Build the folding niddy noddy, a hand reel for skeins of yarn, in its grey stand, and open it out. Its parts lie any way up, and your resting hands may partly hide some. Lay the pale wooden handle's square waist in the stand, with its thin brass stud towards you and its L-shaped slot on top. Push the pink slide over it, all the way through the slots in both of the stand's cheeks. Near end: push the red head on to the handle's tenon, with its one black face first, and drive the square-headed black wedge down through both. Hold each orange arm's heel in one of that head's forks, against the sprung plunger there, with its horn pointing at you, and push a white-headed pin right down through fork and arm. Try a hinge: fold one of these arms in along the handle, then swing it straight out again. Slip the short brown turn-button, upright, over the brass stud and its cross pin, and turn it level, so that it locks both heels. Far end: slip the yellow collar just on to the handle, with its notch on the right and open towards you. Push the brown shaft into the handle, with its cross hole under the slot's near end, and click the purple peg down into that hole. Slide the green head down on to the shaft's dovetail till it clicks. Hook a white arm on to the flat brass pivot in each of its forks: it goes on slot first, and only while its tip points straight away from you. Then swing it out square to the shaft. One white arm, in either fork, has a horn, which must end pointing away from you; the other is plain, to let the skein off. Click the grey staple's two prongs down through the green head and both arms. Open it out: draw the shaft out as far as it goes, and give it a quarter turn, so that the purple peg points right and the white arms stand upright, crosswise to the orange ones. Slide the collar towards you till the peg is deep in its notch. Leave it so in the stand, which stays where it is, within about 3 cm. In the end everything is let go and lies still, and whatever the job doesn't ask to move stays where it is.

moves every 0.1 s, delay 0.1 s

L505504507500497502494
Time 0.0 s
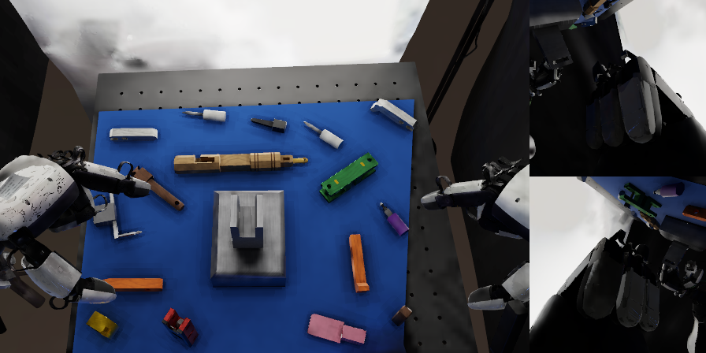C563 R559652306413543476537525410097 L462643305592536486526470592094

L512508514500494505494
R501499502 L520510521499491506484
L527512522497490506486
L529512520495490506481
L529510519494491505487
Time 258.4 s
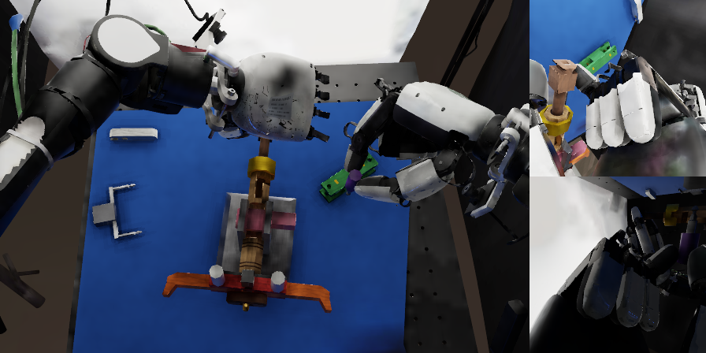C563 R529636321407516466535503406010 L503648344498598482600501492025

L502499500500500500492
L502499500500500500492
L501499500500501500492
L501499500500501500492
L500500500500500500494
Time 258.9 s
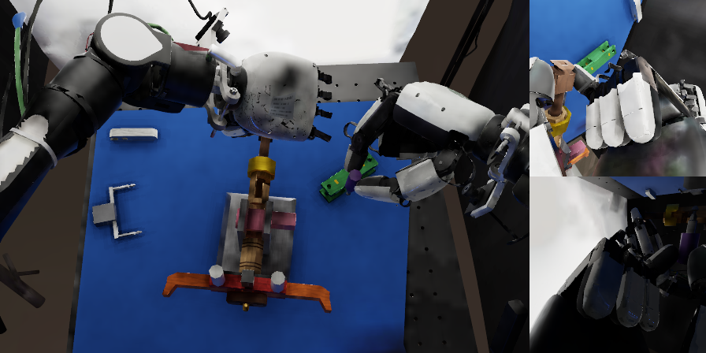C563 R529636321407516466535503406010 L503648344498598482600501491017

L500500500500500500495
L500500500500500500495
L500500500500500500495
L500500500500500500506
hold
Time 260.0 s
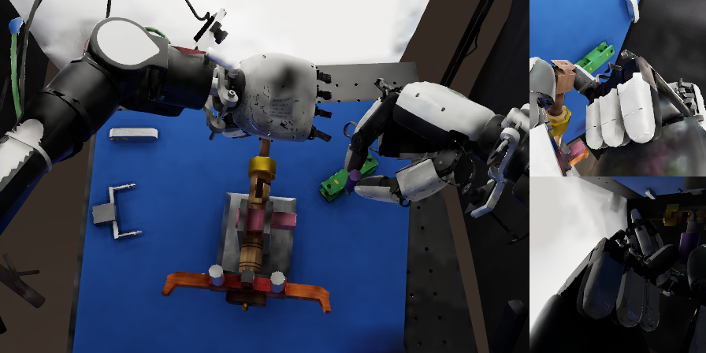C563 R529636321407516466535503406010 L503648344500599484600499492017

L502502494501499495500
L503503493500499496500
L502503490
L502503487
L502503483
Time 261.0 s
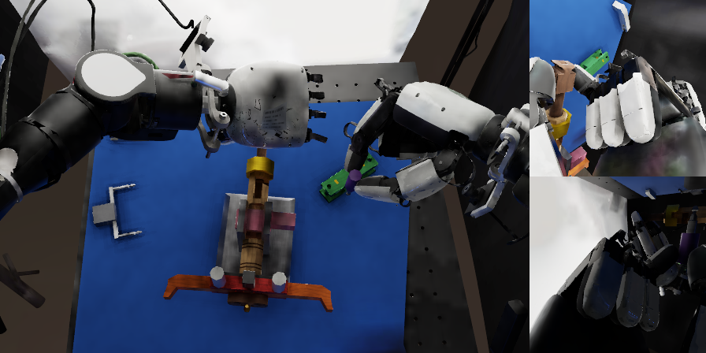C563 R529636321407516466535503406010 L502647343505600494600494499017

L505504469492507499500
L507504469492507499500
L508503472493507498500
L505501489498503499500
L505501491498502499500
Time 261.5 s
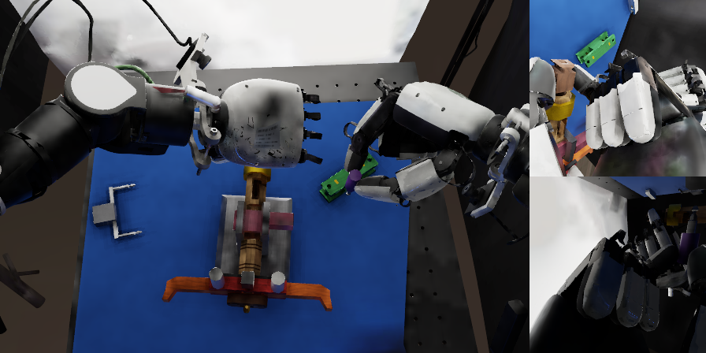C563 R529636321407516466535503406010 L501648336505599489600494496016

L505501492498502499500
L505501492498502499500
L505501493498502499500
L505501494
L504501494
L504500495
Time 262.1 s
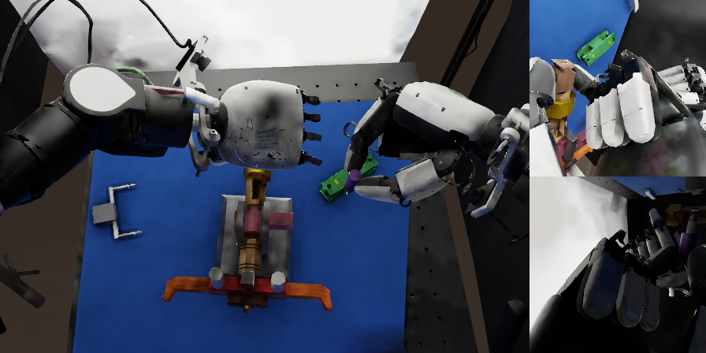C563 R529636321407516466535503406010 L501648336506599488600494496016

L504501495
L504500496
L503500496
L503500496
L503500497
L503500497
L503500498
L502500498
L502500498
L502500498
L502500498
L502500498
L502500499
L502500499
L502500499
L502500499
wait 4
L500500501499499500500
L498500504499498499500
L498500502
L498500501500497499500
L498500499
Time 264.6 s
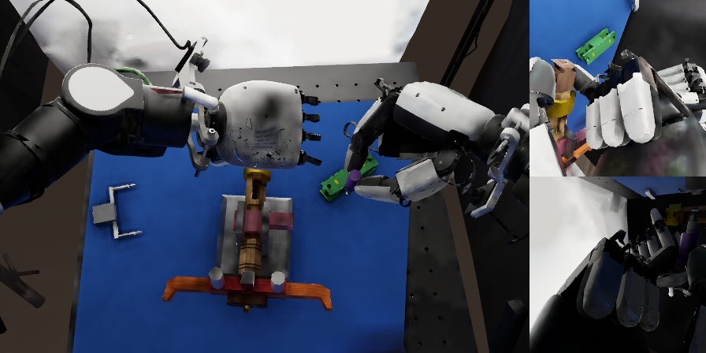C563 R529636321407516466535503406010 L501648335507599487600493496016

L498500497
L498500498
L498500499
L498500499
hold
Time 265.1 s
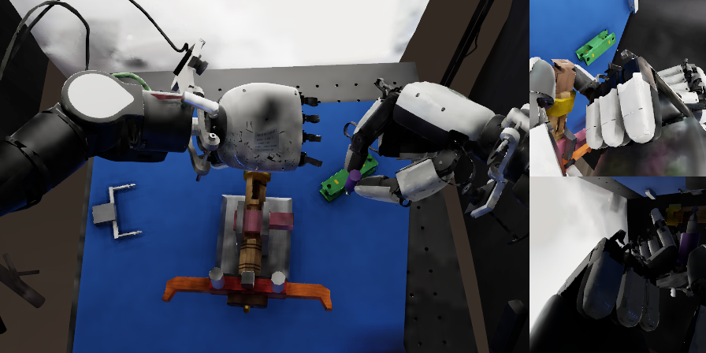C563 R529636321407516466535503406010 L501648335507599488600493498016

L498500499
L498500499
L498500499
L498500499
hold
L498500499
L498500499
L498500499
L498500499
L498498503
L497497506499501500500
L497497505500501500520
L498497505500500500520
L497498505501499500512
L496498509502497500508
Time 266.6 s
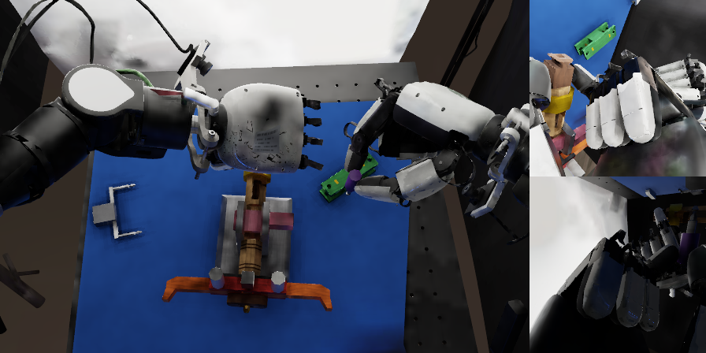C563 R529636321407516466535503406010 L502648334507599484600492494023

L495498509503497500505
L494498510503497501500
L494498509502497501500
L494499508502497501500
L494500507502497501500
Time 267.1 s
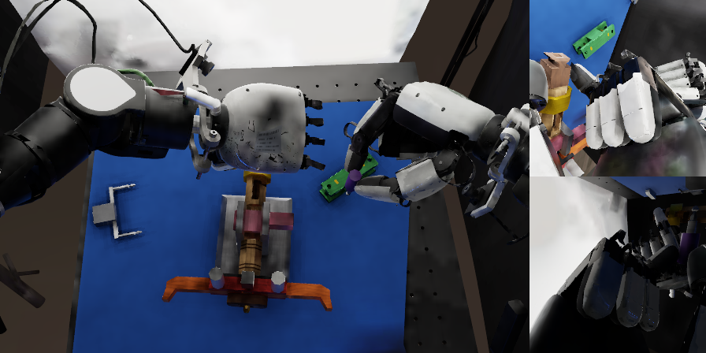C563 R529636321407516466535503406010 L502648334507598484599492494026

L495500506
L495500505
L495500504
L496500504
L496500503
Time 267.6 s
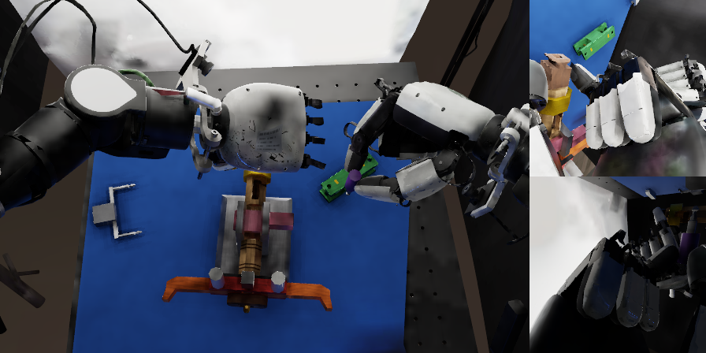C563 R529636321407516466535503406010 L502648334507599485600492495026

L496500502
L497500502
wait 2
L498498502
L497497505
L496485507
L497472507
R490497501500495501500 L489470508509507501500
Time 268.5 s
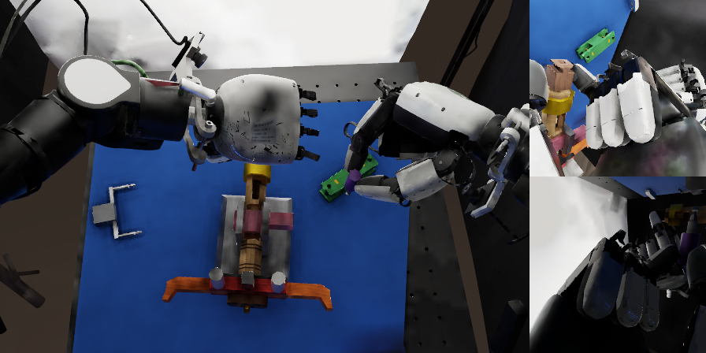C563 R529636321407516466535503406009 L500645336506599485600493496026

R480493501501491502500 L479477510518514503500
R468490505503486501500 L466492507522517505500
R459487504503481501500 L461503504524519505500
R452486504503479499500 L461510500525519506500
R449485502502478498500 L463512498525519506500
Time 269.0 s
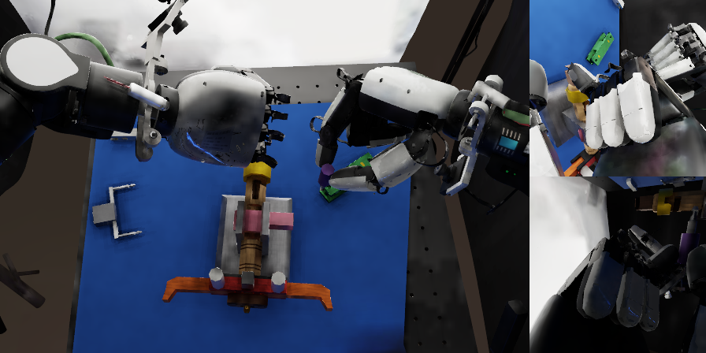C563 R519632321415515449552502415009 L490637340501598522595506468026

R449489498501480497500 L464514498525518507500
R451494494500482497500 L464515499525518508500
R467506494500489499500 L468515499522515508500
R482515496501494500500 L472513498518513507500
R492512497 L480509498512510505500
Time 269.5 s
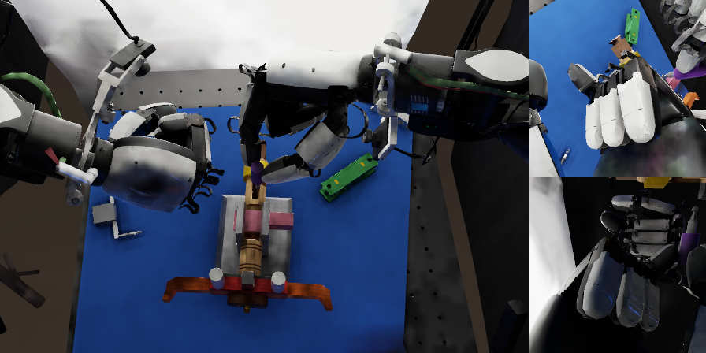C563 R501630320431517429572501431009 L477642340504578563578537449026

R498507499 L485507498508508504500
R499502500 L491504500504504502500
L495502500
hold
hold
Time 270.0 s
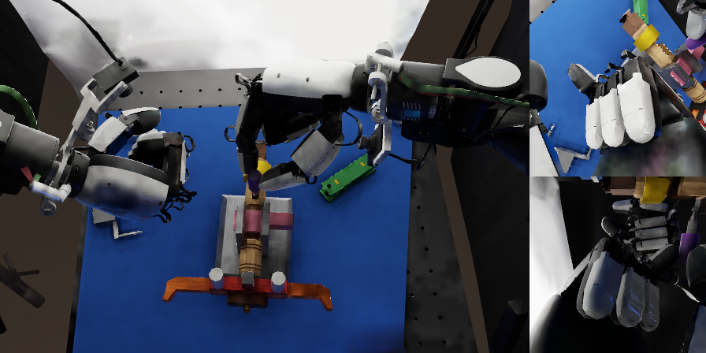C563 R501633320432518429572500431009 L472645340507571570571546446026

hold
R499501500500501500490
R500503501
R500504500
R500506500
R499507499
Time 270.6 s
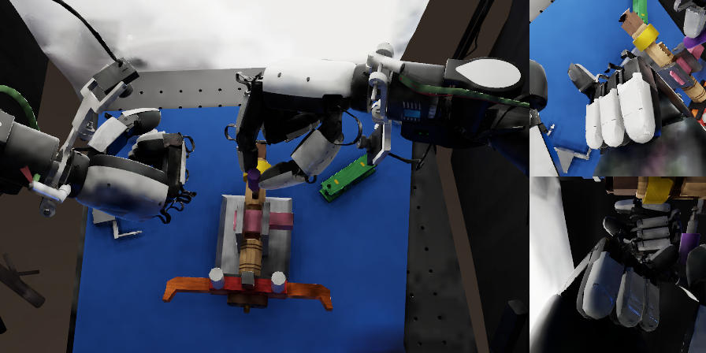C563 R501633320432518429572501431009 L472645339507571570571546446026

R499507499
R500508500
R500510500
R500507500
R500503499
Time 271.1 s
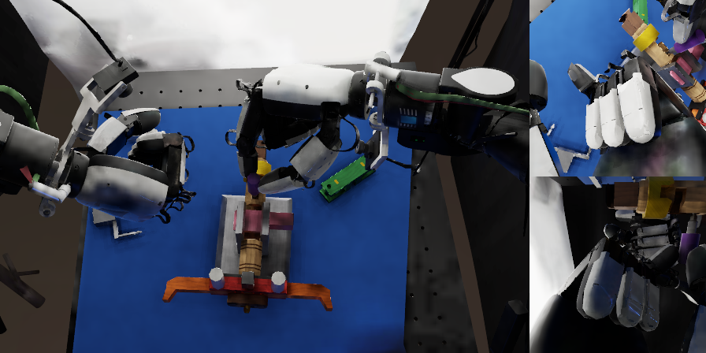C563 R501636320431518430572501430009 L472645339507571570571546446026

hold
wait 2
R501505500
R501510500500500501496
R502513499
R502513499
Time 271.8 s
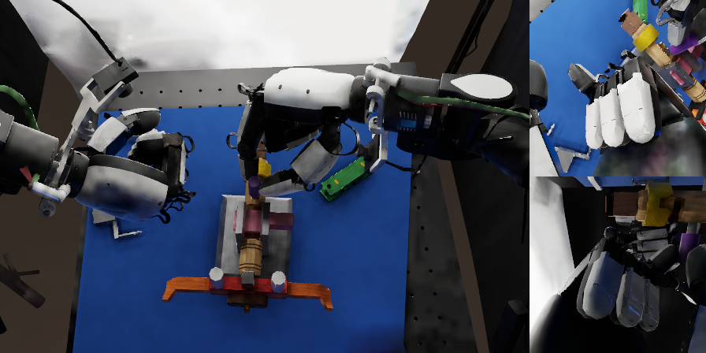C563 R501638320431517430571502430009 L472645339507571570571546446026

R501509498
R501506499
R501506499
R500505498
R500505498
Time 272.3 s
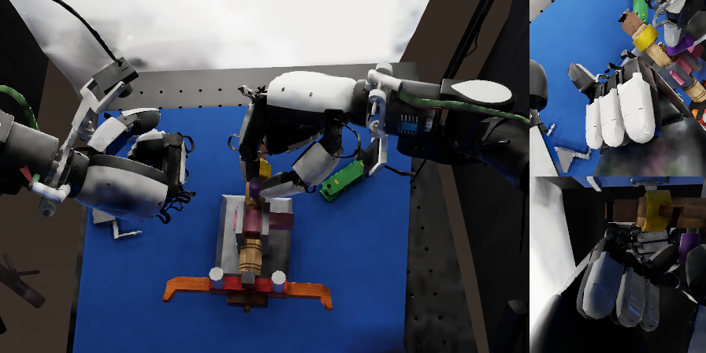C563 R502639320431515430571502430009 L472645339507571570571546446026

R500505498
R501505499
R501505499
R501504499
R501504499
R501504499
R501504500
R501503500
R501503499
R500503499
R501503500
R501503500
R500502500
R500502499
R500502500
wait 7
R500496501500501499497
R498491501
R499492501501500500524
R499493501500500501524
R499493501500501502515
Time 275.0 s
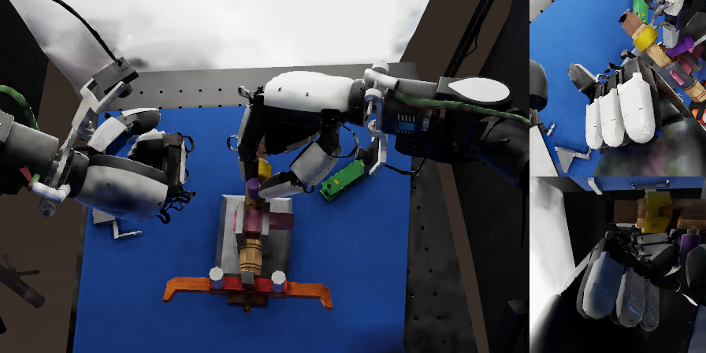C563 R502641321431519430571500429012 L472645339507571570571546446026

R496485501498501505511
R496484499498500506508
R496484498498499506506
R496486498498499505506
R496488499499499504505
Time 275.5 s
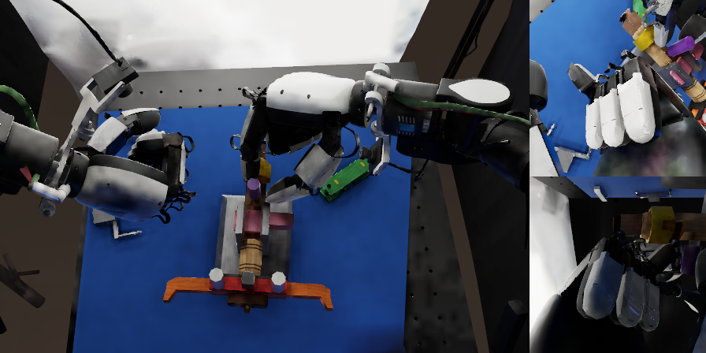C563 R502641321431520431570499429020 L472645339507571570571546446026

R497492501500500502505
R499496504
R500498504
R501499503
R501499502
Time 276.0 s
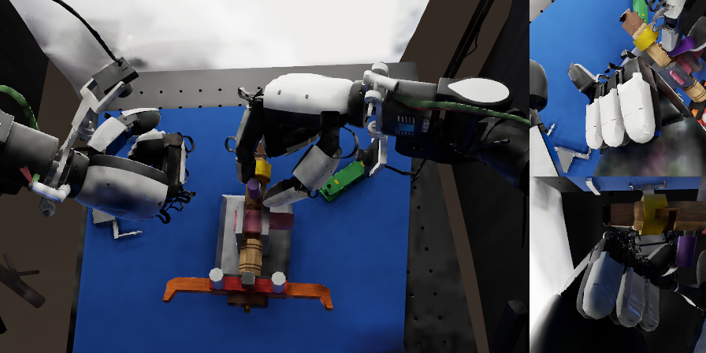C563 R501640320431517429572500430021 L472645339507571570571546446026

R501499502
hold
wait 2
R500488500
R500475500
R511475507504502498507
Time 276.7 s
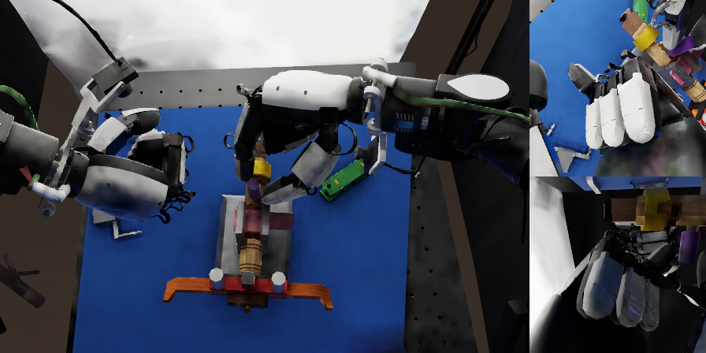C563 R501637320431517429571499430021 L472645339507571570571546446026

R523482514508504495507
R541511523512507489511
R553534529515509485510
R558546529513510483513
R557547527511509482511
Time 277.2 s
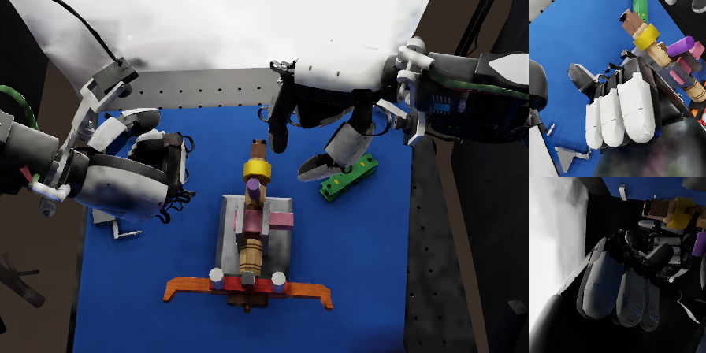C563 R514639329431539440567504426028 L472645339507571570571546446026

R549539523509508484509
R543533520508507486507
R528527512505504490506
R517523506502502494505
R506514501
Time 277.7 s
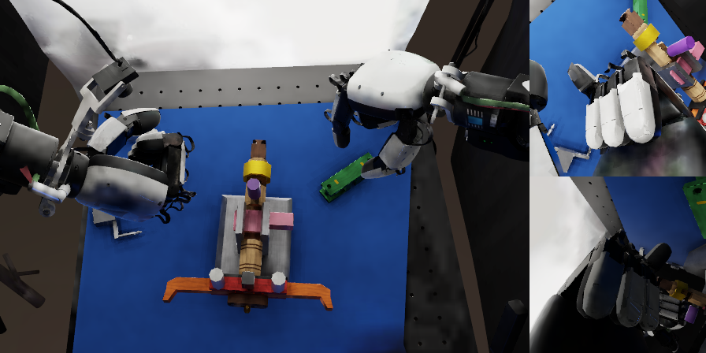C563 R533655339437563455559501419034 L472645339507571570571546446026

R501507499
R498502499
R498502499
R499502498
R499501498
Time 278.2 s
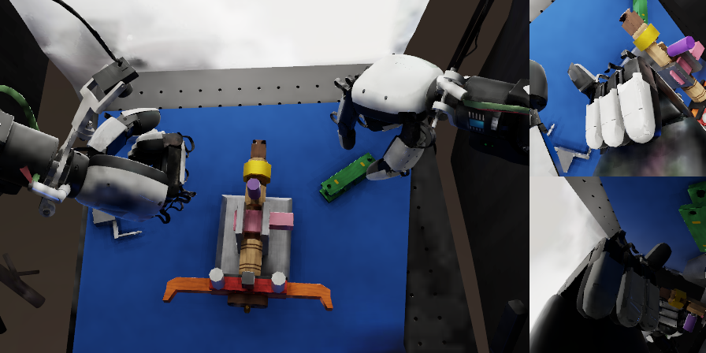C563 R535657340437564455558501419035 L472645339507571570571546446026

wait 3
R500510499
R499520497499499500500
R497524495
R496522496
R496517498
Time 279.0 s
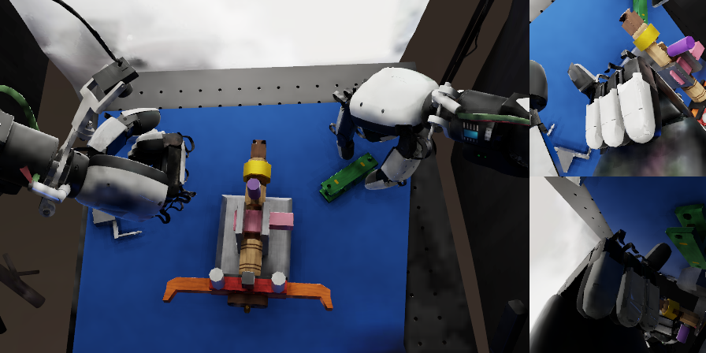C563 R535664339438564455559500419035 L472645339507571570571546446026

R497514498
R497508499499499500463
R497503499499499500463
R498500500500500500480
R499500500501500500486
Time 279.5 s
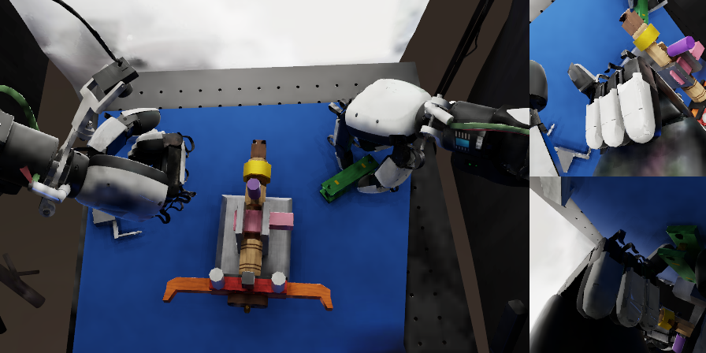C563 R534668338438563454559499420020 L472645339507571570571546446026

R498499500500500500486
R500499500500500500486
R501487501
R501475501
R500470502
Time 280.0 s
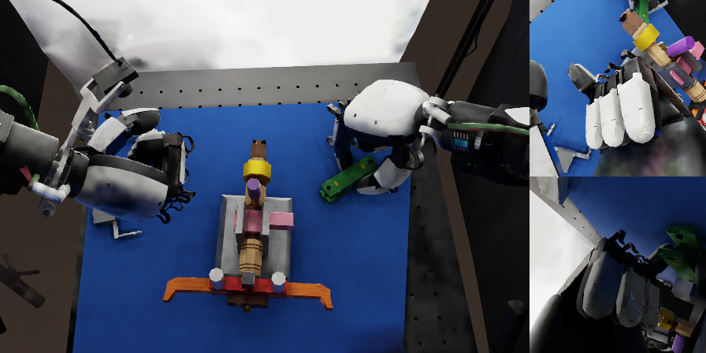C563 R534667337439563453560498420020 L472645339507571570571546446026

R502470504
R504481504
R504491503
R502497502
hold
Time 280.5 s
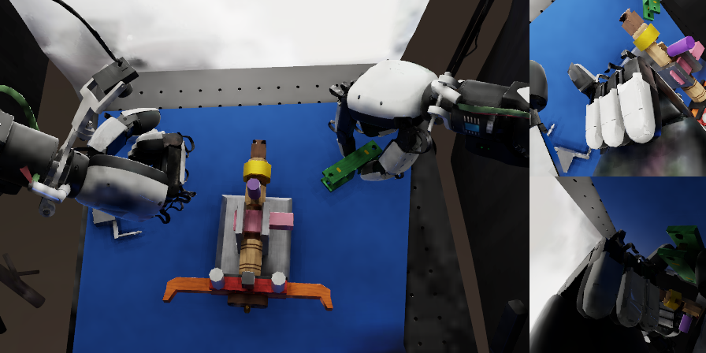C563 R534659338439564453560499420020 L472645339507571570571546446026

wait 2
R499494496498500500490 L507494492501502501505
R498489491495499500490 L513487484503504501505
R497481485492497500490 L523477469505509502507
R496475481489496499490 L528471459505513502507
R494468477487495497490 L532467451506516504510
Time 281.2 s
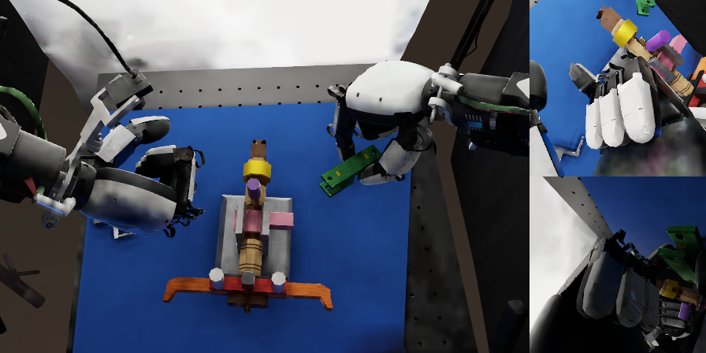C563 R533654333439558446560490421020 L477640332510569572565551443028

R491465474485495497490 L532466447505517506509
R487460470483495495490 L534463446506518506510
R485457466482496493490 L535461446506518505509
R484454463482497491490 L534463447507517504508
R483452461481497489490 L534464447508517503507
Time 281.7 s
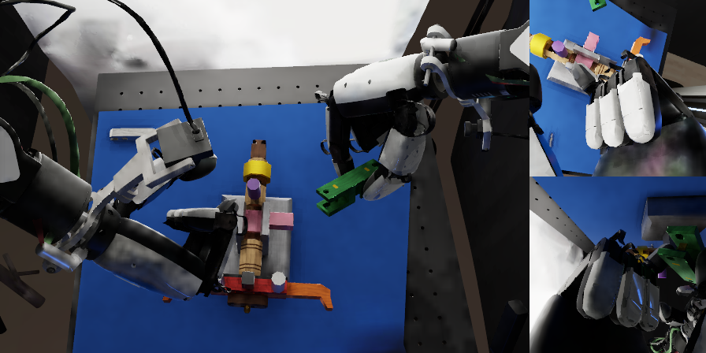C563 R529636319444542428559460430020 L493625309521565573542561433035

R484456464483497488490 L531470453508515503506
R484461468486498489490 L529474459508513502505
R488473475490498491490 L524484472506509501505
R491480481494497493490 L521490483505507499500
R495490490497498496490 L514495492503504499500
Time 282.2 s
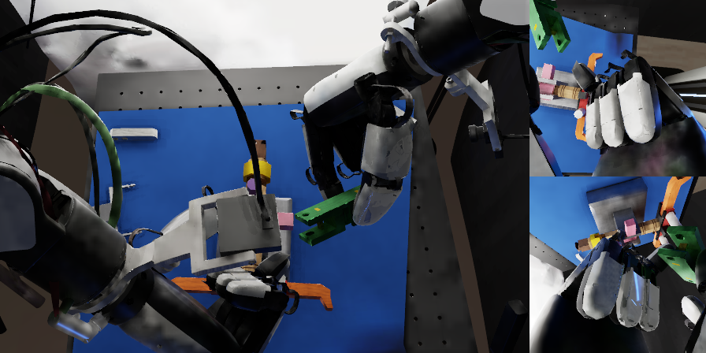C563 R523618303450530419550434444020 L505613292533558574527570433037

R497496496 L506498497
L503499498
hold
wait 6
L506503505
L513506510499500501500
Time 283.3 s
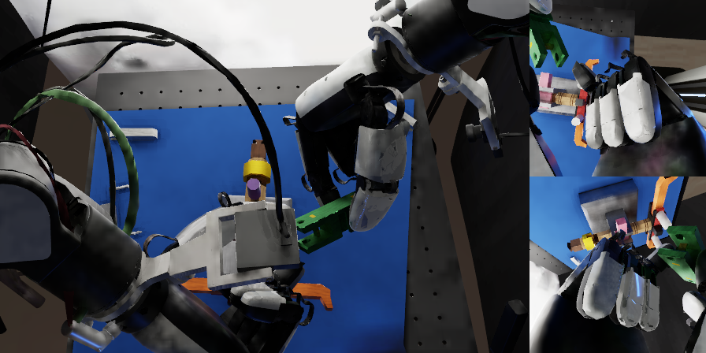C563 R522616301452530418549432446020 L508612291535557575526571434038

L516506512
L515505510
L513504508
L511504507
L506503505500501500460
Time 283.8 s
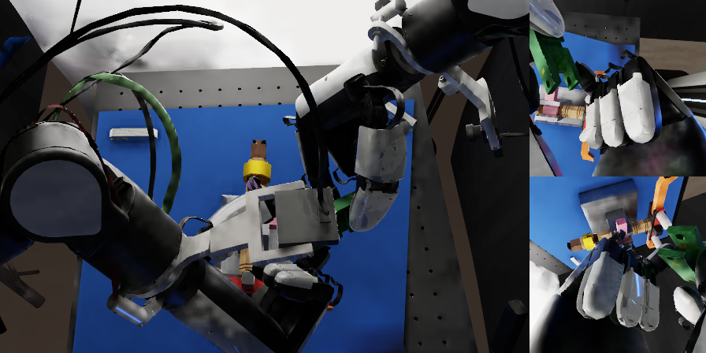C563 R522616301452530418549432446020 L514614295535557574525571434038

L502502502500501500460
L500501501500500500475
L500501501500500500479
L500501500500500500479
L499501500500500500479
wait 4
R500500500500500500522
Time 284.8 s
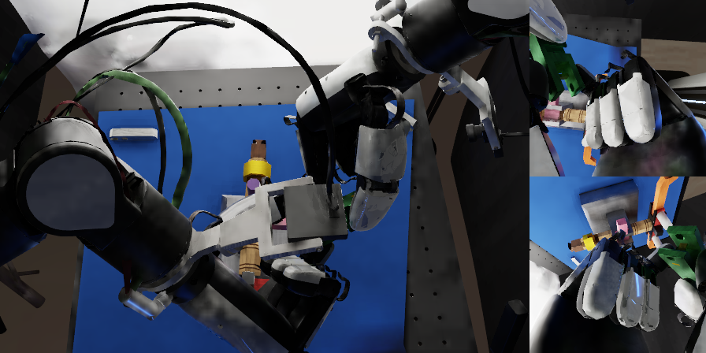C563 R522616302452531418549431446020 L515615296535557574525571434025

R500500500500500500522
R500500500500500500518
R500500500500500500510
R500500500500500500507
R500500500500500500506
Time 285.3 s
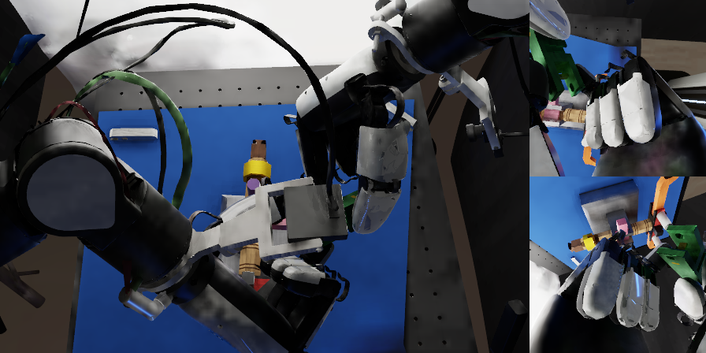C563 R522616302452531418549431446029 L515615296535557574525571434025

R500500500500500500505
hold
R501495507
R501490514
R500485521
R500482523
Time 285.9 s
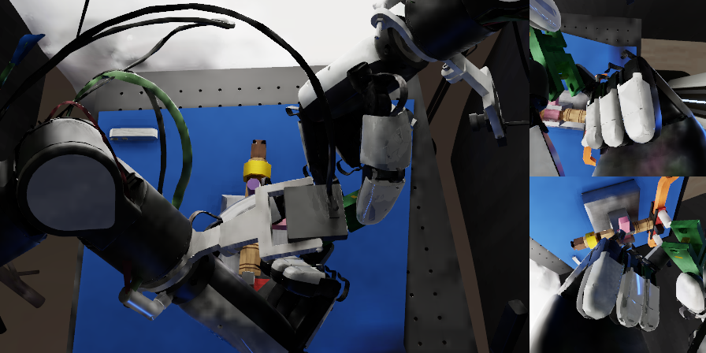C563 R523614304452530418549431446031 L515615296535557574525571434025

R499484519
R497487515
R497493508
R497497503
hold
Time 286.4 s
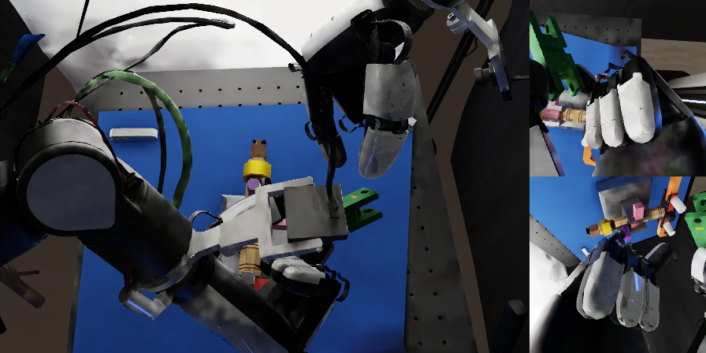C563 R523609312451531418548431446031 L515615296535557574525571434025

hold
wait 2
R506507512503504506500
R511515524506508510500
R519525540511515515500
R529535550514520516500
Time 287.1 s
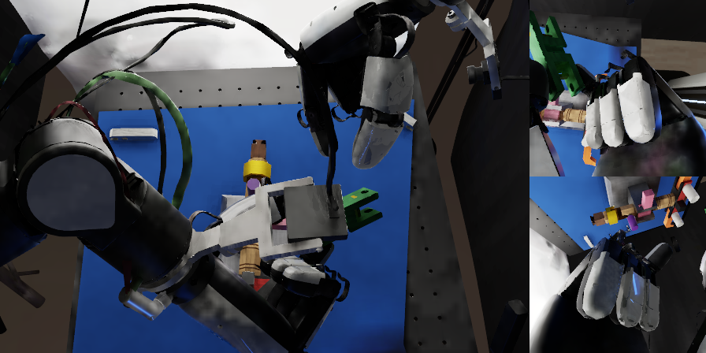C563 R522611317446530421554441440031 L515615296535557574525571434025

R533542548517523515500 L495501510505503501490
R536548542518524512500 L490502519509507501490
R534550534519525508500 L477505536515511502490
R531548530519527505500 L467507547520514502490
R528541530516530500500 L461512555523513502490
